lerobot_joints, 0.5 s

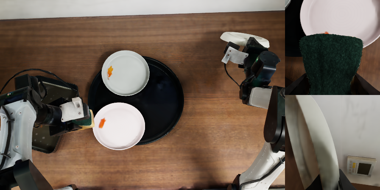R joints -14 117 52 52 -2 -89, 528 -369 131, 96 -20 -20, 19 -5 98, 13. L joints 17 86 60 -66 29 98, 253 243 123, 10 -48 -87, -98 -20 0, 49. Camera 22 37 905, 37 -1 -93, -3 -100 0
{"right_j1.pos": -13.9, "right_j2.pos": 116.7, "right_j3.pos": 52.5, "right_j4.pos": 52.2, "right_j5.pos": -2.0, "right_j6.pos": -89.0, "right_grip.pos": 14, "left_j1.pos": 17.2, "left_j2.pos": 85.9, "left_j3.pos": 59.6, "left_j4.pos": -66.0, "left_j5.pos": 29.3, "left_j6.pos": 98.0, "left_grip.pos": 52}

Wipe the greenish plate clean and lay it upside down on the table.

{"right_j1.pos": -14.3, "right_j2.pos": 111.4, "right_j3.pos": 51.0, "right_j4.pos": 33.8, "right_j5.pos": -4.8, "right_j6.pos": -91.3, "right_grip.pos": 40, "left_j1.pos": 17.2, "left_j2.pos": 85.9, "left_j3.pos": 59.6, "left_j4.pos": -66.0, "left_j5.pos": 29.3, "left_j6.pos": 98.0, "left_grip.pos": 48}
